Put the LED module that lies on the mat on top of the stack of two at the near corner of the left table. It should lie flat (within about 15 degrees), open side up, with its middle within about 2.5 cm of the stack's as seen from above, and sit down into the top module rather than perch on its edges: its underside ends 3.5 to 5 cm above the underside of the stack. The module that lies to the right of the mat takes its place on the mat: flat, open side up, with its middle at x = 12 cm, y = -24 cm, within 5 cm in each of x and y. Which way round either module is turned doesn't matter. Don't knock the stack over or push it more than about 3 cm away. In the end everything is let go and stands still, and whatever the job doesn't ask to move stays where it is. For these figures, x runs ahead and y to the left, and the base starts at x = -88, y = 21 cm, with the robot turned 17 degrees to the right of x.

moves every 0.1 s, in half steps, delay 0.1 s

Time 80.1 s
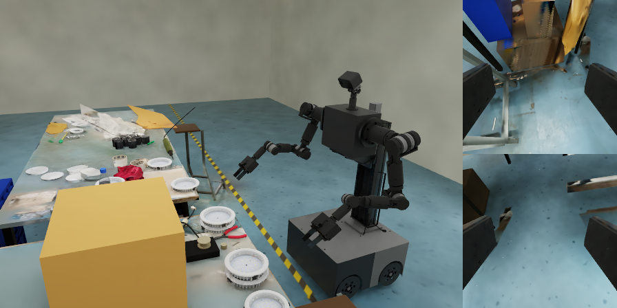C520 R506741790431566471477518596068e617710843 L590753619424562478486518597068e715713645 E500534

R503450508477522488487 L466438568469544502488
R503450508477522488484 L466438568470544501485
R503450508477522488488 L466438568470546501488
R505450509477524486485 L464436567469546502484
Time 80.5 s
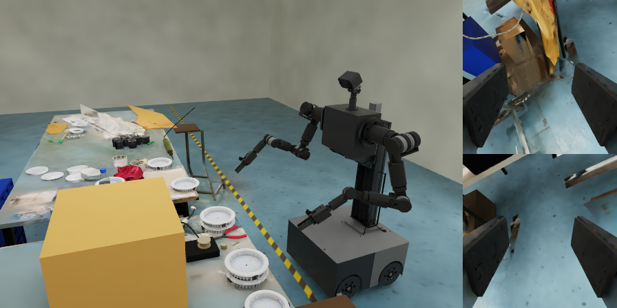C520 R506731792432567471495535593047e615710839 L583740634418557491518540590047e712710633 E500534

R506450507477524486488 L465436565469544502487
R504450506477522488488 L466438566470544501488
R503450508477522488491 L466436568470546501491e426440427
R503450508475522488500 L464436567471546503500e421434435
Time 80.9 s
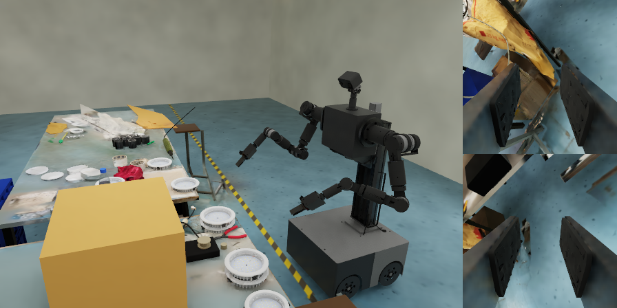C520 R508721794433569471516551585028e611708833 L575727649417556506545559567028e700702620 E500534

R503450508475522488500 L465436565469546502500
R503450508477522488500 L466436568469544502500
R503450508477522488500e468482489 L465434565469544502500
R503450508477522488500e466480493 L465434565470544501500
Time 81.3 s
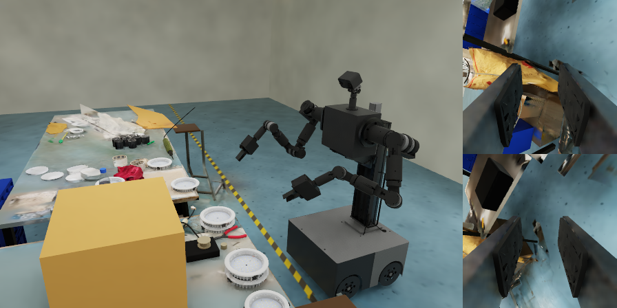C520 R508710796435570470534563570026e605705827 L568714664421558521562572533026e682688610 E500534

R504450510479522489500 L464434567471544501500e415446517
R505450509477522488500 L466434568471546503500e419456534
R504450506477522488500 L467438571473544502500
R501456507480520490500 L468440563476538501500
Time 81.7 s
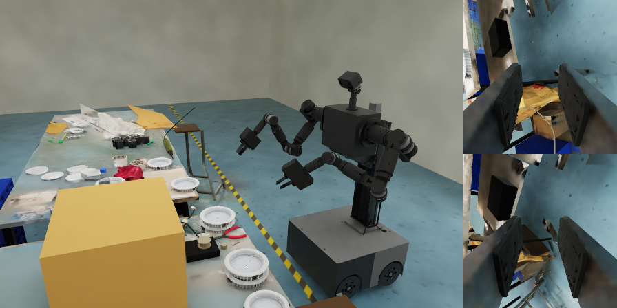C520 R509700798436570469551569551026e598701824 L561702678430564533565575493026e665675612 E500534

R502460505482518491500e471478497 L473446556476534501500e434452546
R502468505486514492500e477482504 L480458544480528501500e451478551
R502476505489510495500 L486470535487520499500
R501486503493506497500 L492482520494512500500
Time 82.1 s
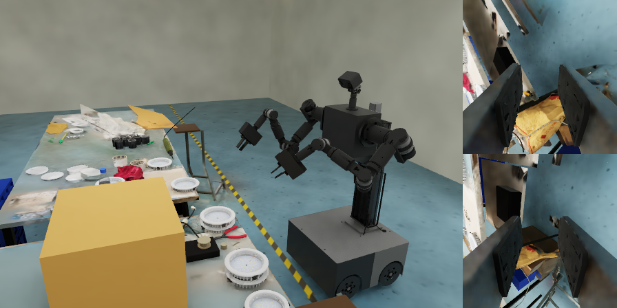C520 R510693800437571468561571536026e593696822 L556693689438569537560572466026e652666620 E500534

R499492502 L495488511497506501500e490512524
R500496500 L498496504e495520522
hold
hold
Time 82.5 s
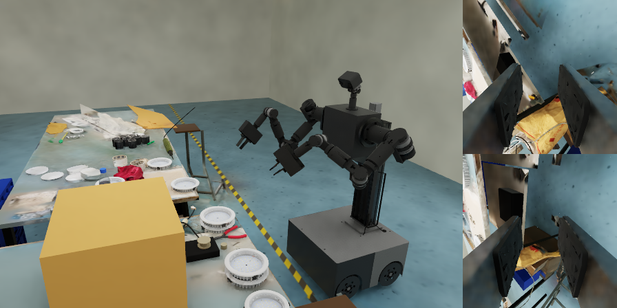C520 R510691800436570468562571533026e592695821 L555690692440570539558572461026e649666624 E500534

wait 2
B505499500
B510499500
B515498500
B518498500
B519497500
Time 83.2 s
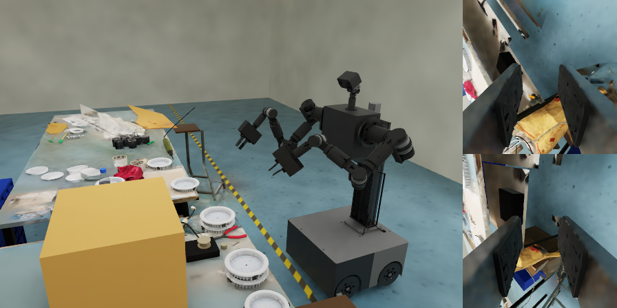C520 R508691800436570468562571533026e590695821 L553690691440570539558572461026e647666624 E500534

B519497500
B519497500
B519497500
B519497500
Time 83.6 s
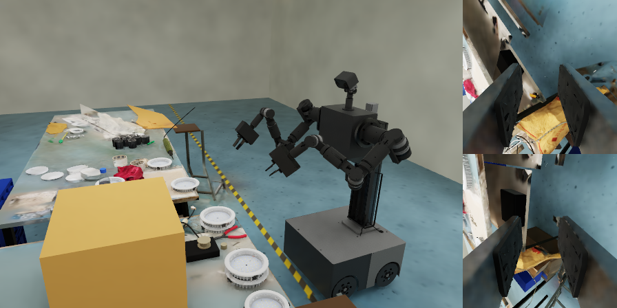C520 R504691799436570468562571533026e586695819 L549690690440570539558572461026e643666622 E500534

B519497500
B519497500
B519497500
B519497500
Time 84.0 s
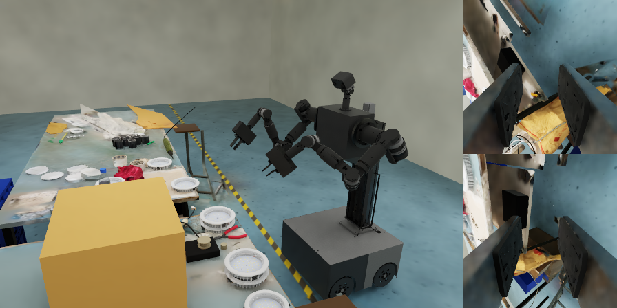C520 R499691797436570468562571533026e581695818 L544690688440570539558572461026e638666621 E500534

B519497500
B519497500
B519497500
B519497500
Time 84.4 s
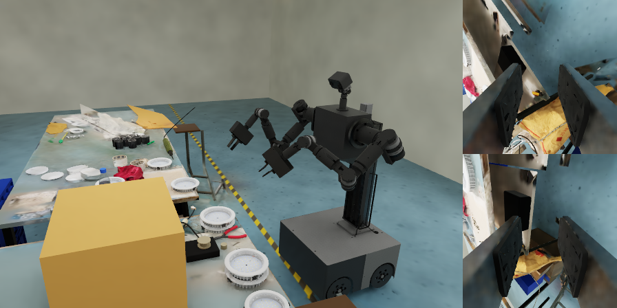C520 R494691796436570468562571533026e576695817 L539690687440570539558572461026e633666620 E500534

B519497500
B519497500
B519497500
B519498500
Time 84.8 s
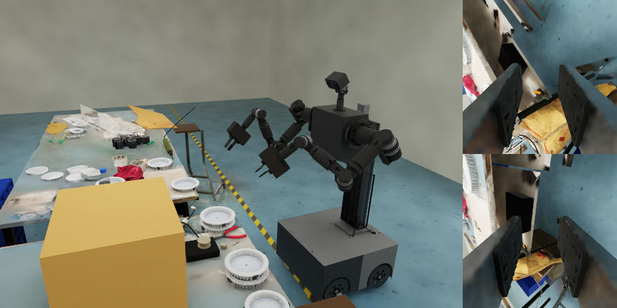C520 R490691795436570468562571533026e572695816 L535690686440570539558572461026e629666618 E500534

B519498500
B519497500
B519497500
B519497500
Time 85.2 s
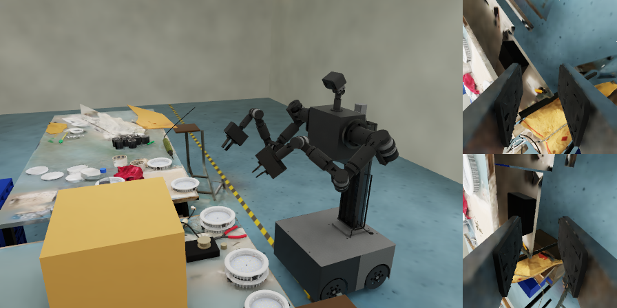C520 R485691793436570468562571533026e567695814 L530690684440570539558572461026e624666617 E500534

B519497500
B519497500
B519497500
B519497500
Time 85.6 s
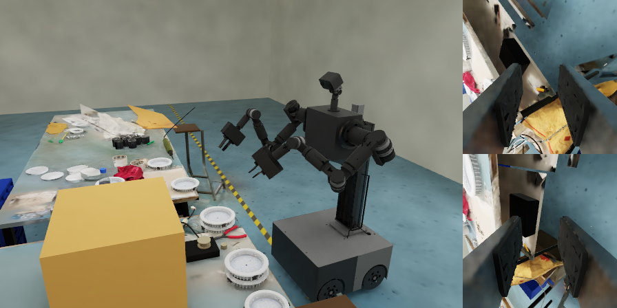C520 R480691792436570468562571533026e562695813 L526690683440570539558572461026e619666616 E500534

B519497500
B519497500
B519497500
B519497500
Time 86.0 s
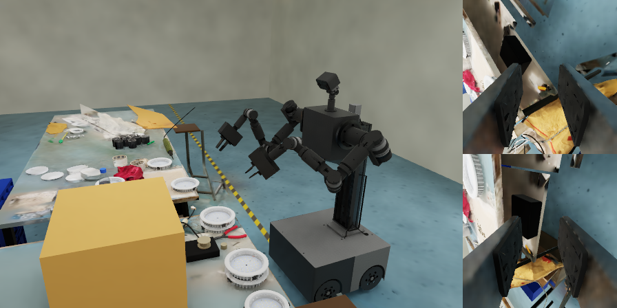C520 R476691791436570468562571533026e558695812 L521690682440570539558572461026e615666615 E500534

B519497500
B519497500
B519497500
B519497500
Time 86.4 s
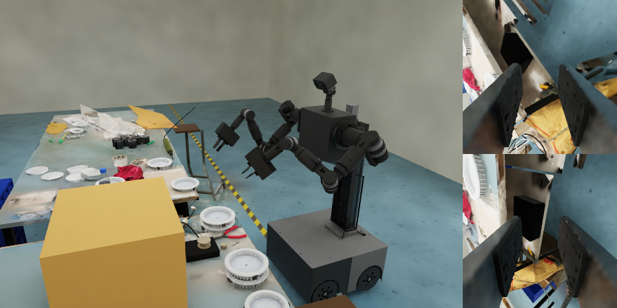C520 R471691789436570468562571533026e553695810 L516690681440570539558572461026e610666613 E500534

B519497500
B519497500
B519497500
B519497500
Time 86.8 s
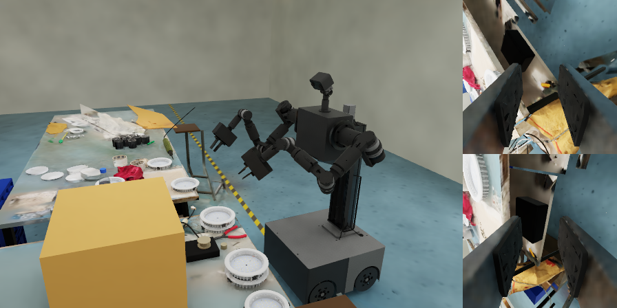C520 R466691788436570468562571533026e548695809 L511690679440570539558572461026e605666612 E500534

B519498500
B519498500
B519497500
B519497500
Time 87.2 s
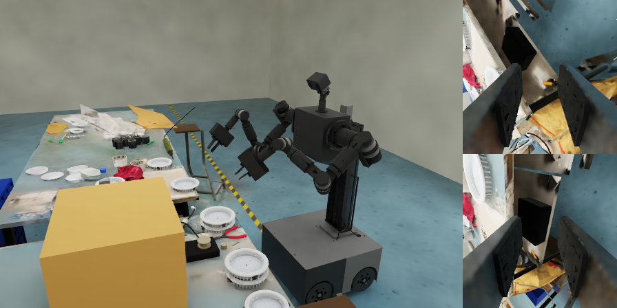C520 R462691787436570468562571533026e544695808 L507690678440570539558572461026e601666611 E500534

B519497500
B519497500
B519497500
B519497500
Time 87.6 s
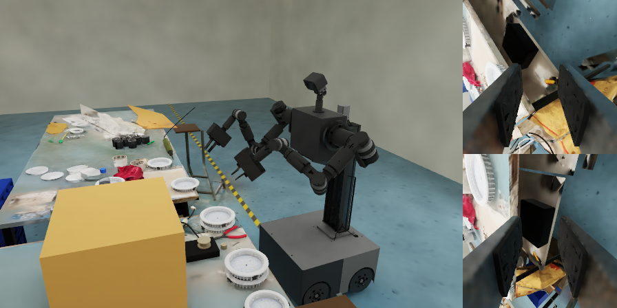C520 R457691786436570468562571533026e539695806 L502690677440570539558572461026e596666609 E500534

B519497500
B519497500
B519497500
B518497500
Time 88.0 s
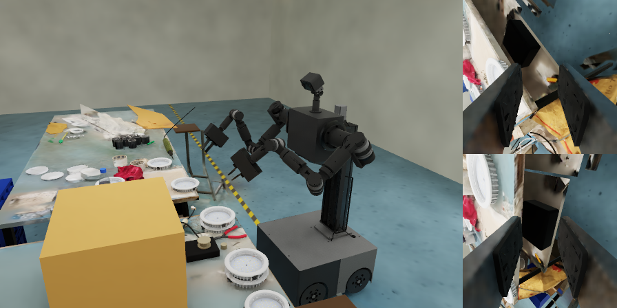C520 R452691784436570468562571533026e534695805 L497690675440570539558572461026e591666608 E500534

B518497500
B519497500
B519497500
B519497500
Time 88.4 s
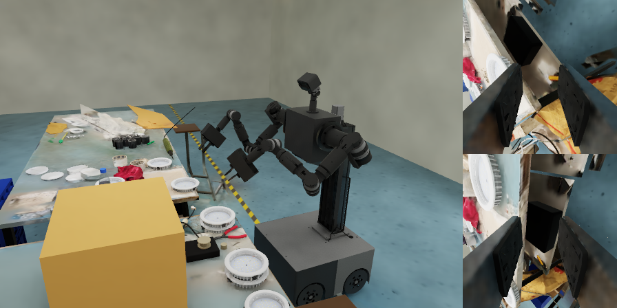C520 R448691783436570468562571533026e530695804 L493690674440570539558572461026e587666607 E500534

B519497500
B519497500
B519497500
B519497500
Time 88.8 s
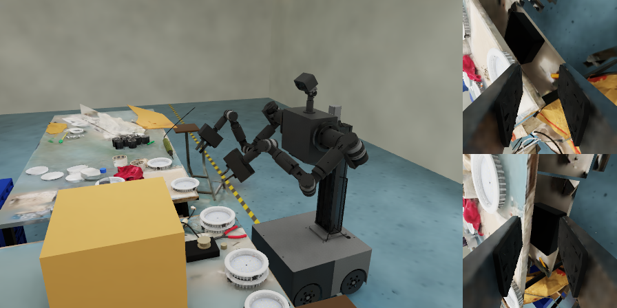C520 R443691782436570468562571533026e525695803 L488690673440570539558572461026e582666606 E500534

B519497500
B519498500
B519498500
B519497500
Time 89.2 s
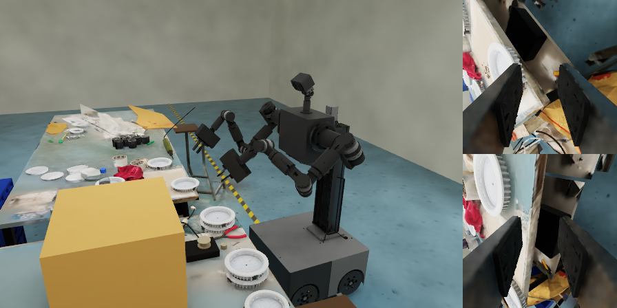C520 R438691780436570468562571533026e520695801 L484690672440570539558572461026e578666604 E500534

B519497500
B519497500
B519497500
B519497500
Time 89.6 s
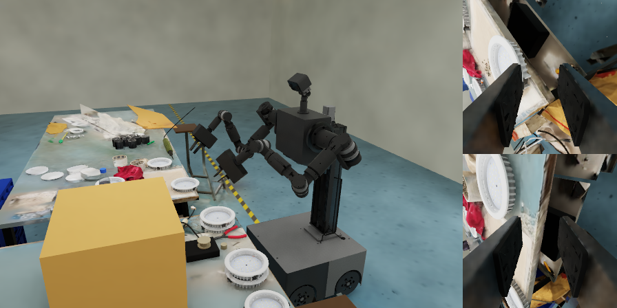C520 R434691779436570468562571533026e516695800 L479690670440570539558572461026e573666603 E500534

B519497500
B519497500
B519497500
B519497500
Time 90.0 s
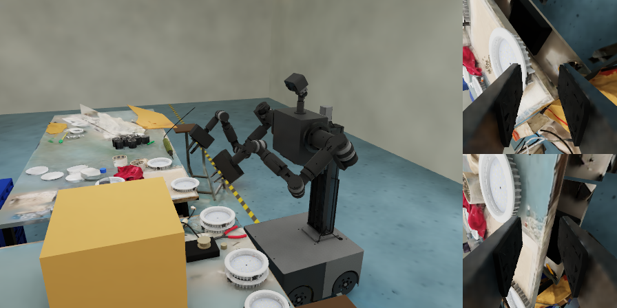C520 R429691778436570468562571533026e511695799 L474690669440570539558572461026e568666602 E500534

B519497500
B519497500
B519497500
B514498500
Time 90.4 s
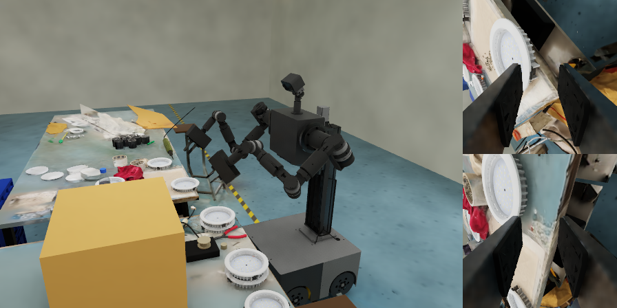C520 R424691777436570468562571533026e507695797 L470690668440570539558572461026e564666600 E500534

B509498500
hold
hold
hold
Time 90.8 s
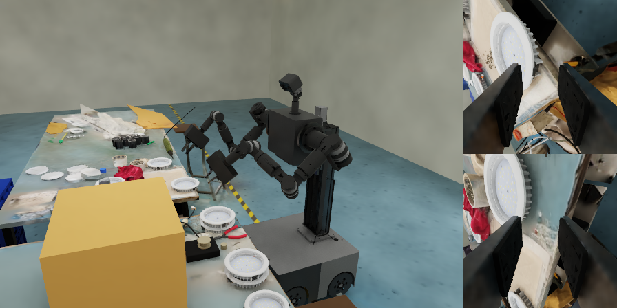C520 R422691776436570468562571533026e504695797 L467690667440570539558572461026e561666600 E500534

hold
R491502501 L490502504
R481502499 L480506507
R463506496 L462514515
R448510494 L447522519e475508557
R437518492 L444530527e476510564
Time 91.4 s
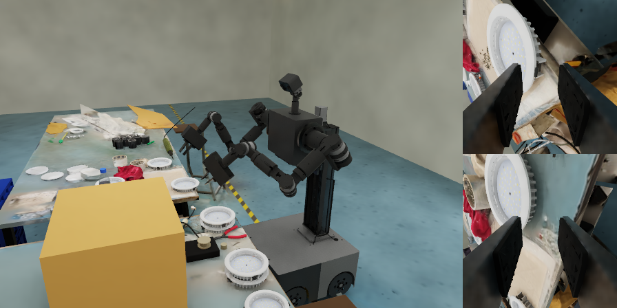C520 R416693775437570468562571532026e503694797 L461693668440570538558571461026e559665604 E500534

R432524487e484488517 L449540531
R441532485e489494517 L460534525
R450536484 L471528518
R465532486 L484516513
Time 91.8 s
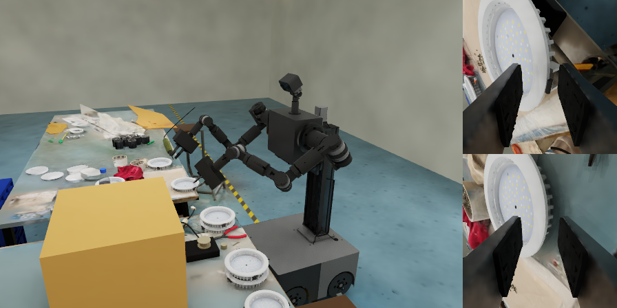C520 R403699772437570468562571533026e500692800 L451701673440570538559571462026e555666614 E500534

R475524488 L493508508
R486514492 L497502503
R493506497
hold
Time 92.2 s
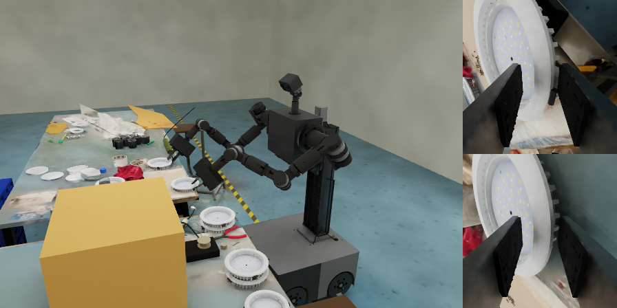C520 R399704770437570468562571533026e500692800 L449703675440570539559571462026e554666616 E500534

hold
hold
hold
R500504500500502500491 L500502500500500500492
R500506500500502500491 L500504500500500500492
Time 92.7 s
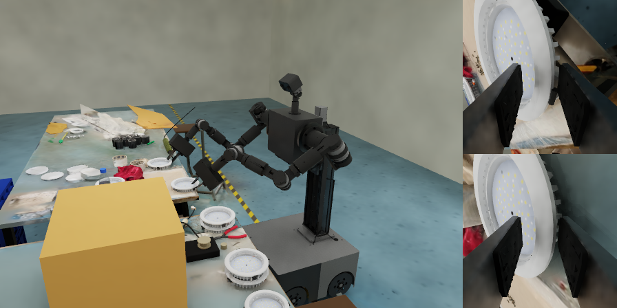C520 R398703770436570468562571532024e500692800 L449703675440570539558572462024e554666616 E500534

R502504501500500500479 L500502500500500500478
R502500501500500500481 L500500500500500500480
L500498500500500500495
L500500500500500500495
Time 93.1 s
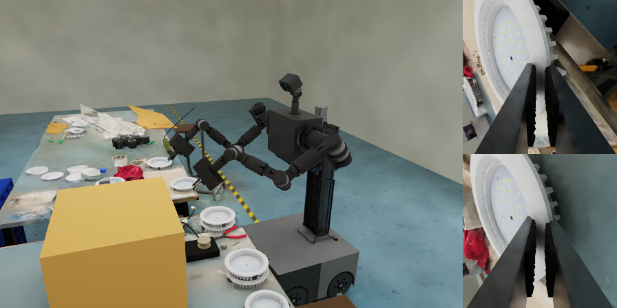C520 R398703770436570468562572531005e500692800 L449702675440570539558572462005e554666616 E500534

L500500500500500500495
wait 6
R502488501500498500496 L500486500
R504474502500494500496 L500470500
R513448494498490499496 L502440494
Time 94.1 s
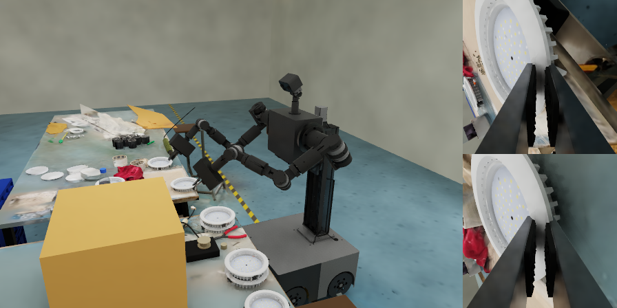C520 R399703770437570468562571533005e499692799 L449701674440570538558571461005e554665616 E500534

R520426487497490501496 L504416491
R533440446499486502496 L519420454
R544464412500482500496 L535436415
R548486392498480499496 L543466388
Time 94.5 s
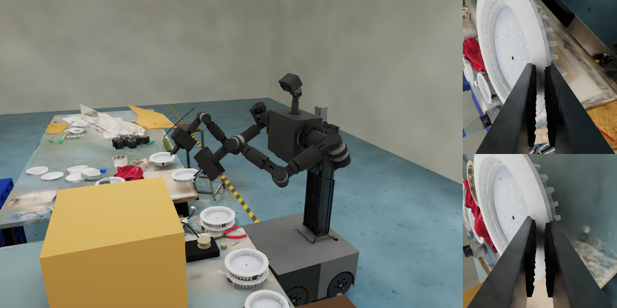C520 R405692764440571462559571539005e496687797 L453686669440570539558571461005e554660611 E500534

R545498389497482501496e513502477 L548486381
R546504387497482501496e514504482 L549496378e549522431
R547506389500482500496 L549496378e551518439
R545504389500482500496 L549496379
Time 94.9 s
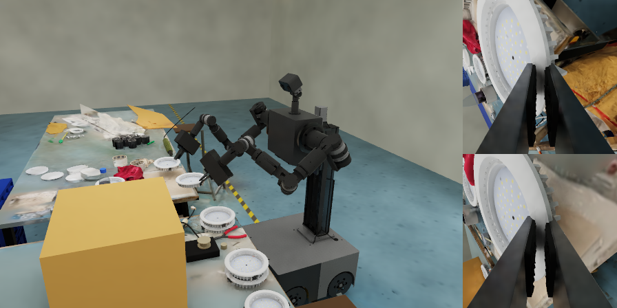C520 R414692740446570453553571546005e498687791 L462682643440570538558571461005e563662595 E500534

R545504389498482499496 L549494378
R542502401498484499496e500490489 L551494380
R538500412500484500496e494488500 L550494382
R527502433500488500496 L543494394501500498495
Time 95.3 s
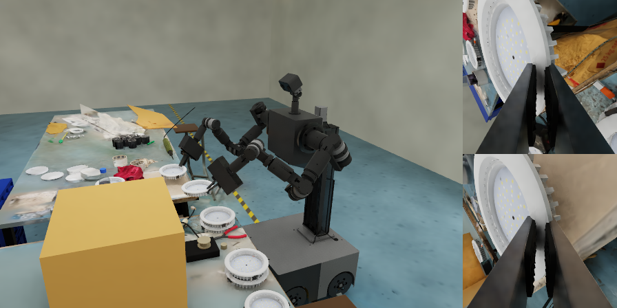C520 R424693717454571446546571553005e501686785 L473681618440570539558571461005e575662582 E500534

R519500447498492499496 L538494405
R513500469 L530496426
R507498483e485494520 L523496443
R501498492e480494528 L515496469
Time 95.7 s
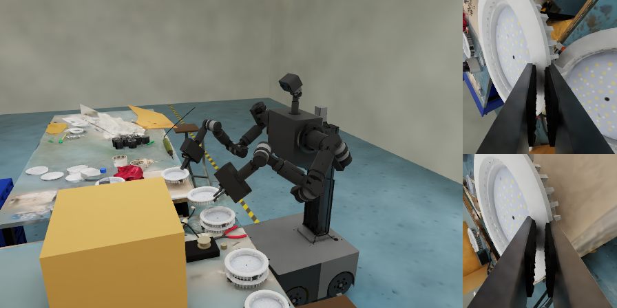C520 R428694707457571444543571556005e500684783 L481681599441570539559571461005e583660576 E500534

R497498501 L506498485e502504501
R497496501 L502498494e496506505
hold
hold
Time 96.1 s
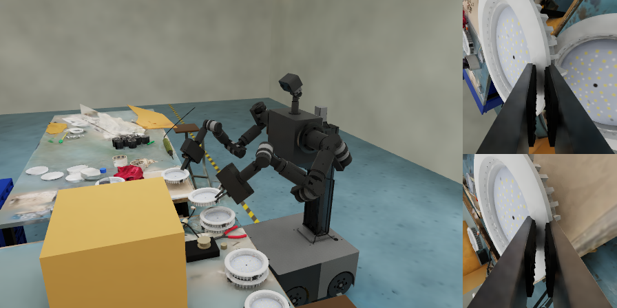C520 R428694707457571444543571556005e498683786 L482680596440570538559571461005e584660575 E500534

hold
R505502489 L505500493
R508504480497500501496 L509502489
R516508466494500500496 L519504475499500502495
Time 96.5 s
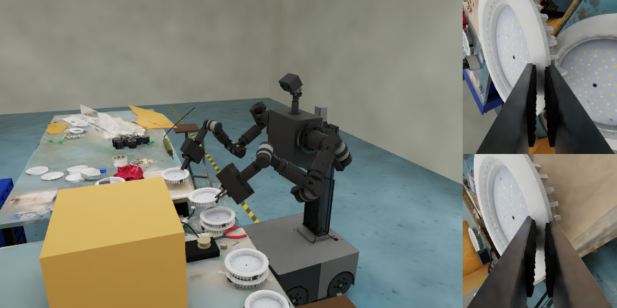C520 R428694706456570444543571555005e498683785 L483680595440570539558571461005e585661575 E500534

R521512454493500497496e502502501 L527506466500500504495
R519524458e501504509 L533508455502500505495
R511536472496500498496 L537510450502500505495
R506534485 L538510449
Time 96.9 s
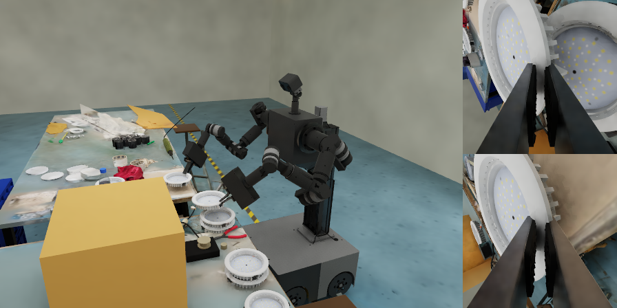C520 R432697698457568440544573552005e500685785 L488682588438568539556573461005e591663572 E500534

R502528496 L537510450503498503495
R500518500e494502521 L530518463
R500508500e487496523 L521532474
L510534487
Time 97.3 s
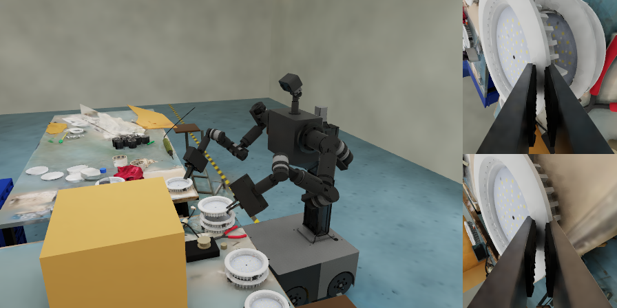C520 R433703696458568440545573552005e501687787 L495685579436566540554575462005e598665570 E500534

L503532497
L500526500
L500518500
Re490494515 L500510500
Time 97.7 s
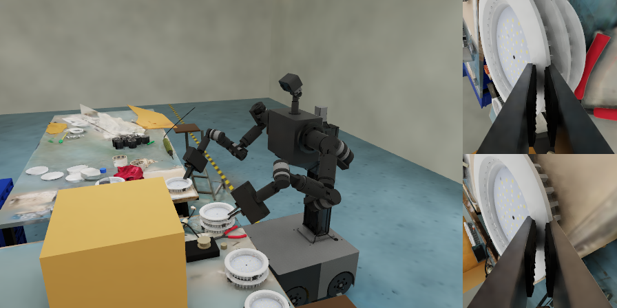C520 R433703696458568440545573552005e500686788 L496692578437566540555575463005e600668571 E500534

Re487492516 L500506500
hold
hold
hold
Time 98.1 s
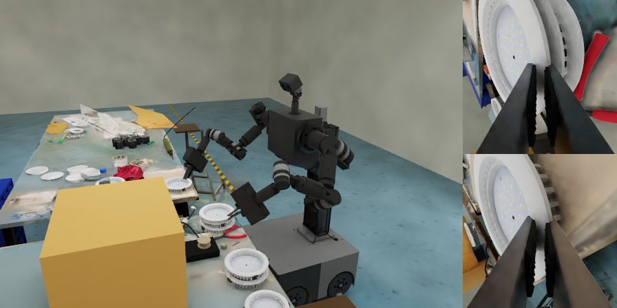C520 R432703697457568440545573552005e499686790 L496693578436566540555575463005e600669571 E500534

hold
hold
hold
R500498500502498501514 L502496501499502502514
R500498500502498501506 L502494501499502502505
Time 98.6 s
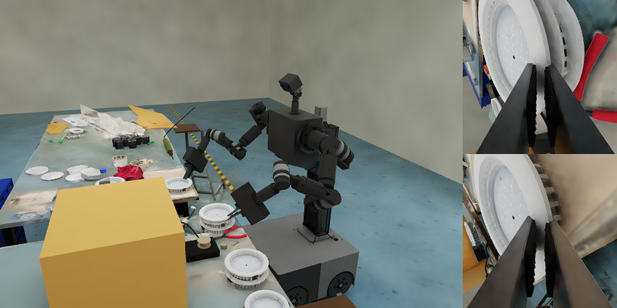C520 R433703696458568440544573552008e498686790 L496692578436566540554575462008e601669571 E500534

R502494501500500500506 L503492499500500500507
R501492503500500500506 L503490497500500500506
R503488508502498501509 L509488495500500500509
R508484512502500501506 L512486492500500500506
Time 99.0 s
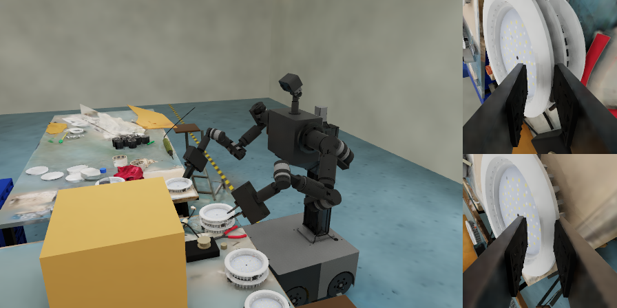C520 R433702696458568440544573552020e498685790 L497691577436566540554575462020e601668571 E500534

R516476519500500500507 L521476487500500500507
R521468528500498500505e489496521 L529468482500500500505
R522462535500500500507e486494523 L535462478500500500508
R524458536502500501506 L538460475500500500507
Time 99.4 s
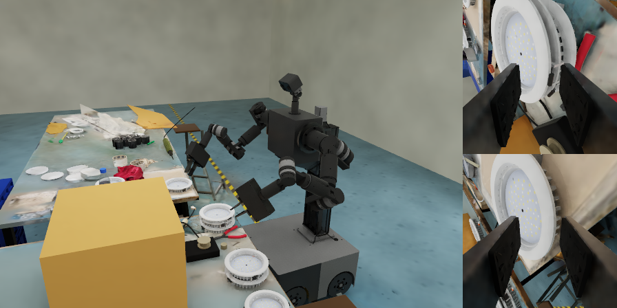C520 R436696701458568440544573552031e497685793 L502686574436566540554575462031e604666569 E500534

R520464530502500501506 L534466479500500500506
R515470526500500500505 L528470483
R512482518 L518480488
R507490509 L510488491
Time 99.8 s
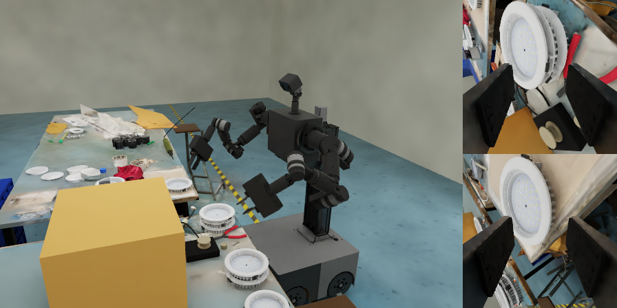C520 R441689707457568440544573552039e495684795 L508679570436565540553576462039e607662567 E500534

R503494503 L505496498
L502498501
hold
hold
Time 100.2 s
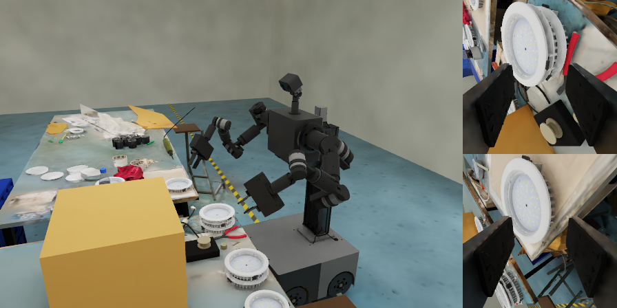C520 R441688708457568440544573552039e495684796 L509678570436565540553576462039e607662567 E500534

hold
hold
hold
hold
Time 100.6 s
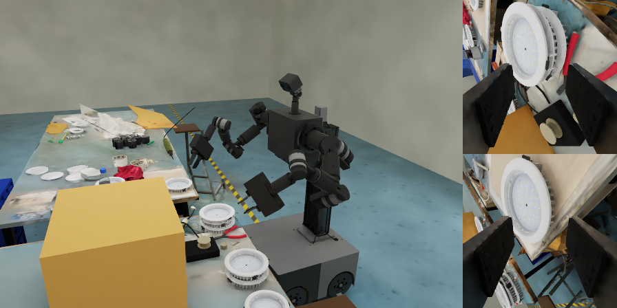C520 R441688708458568440544573552039e495684796 L509678570436566540553575462039e607662567 E500534

hold
hold
hold
hold
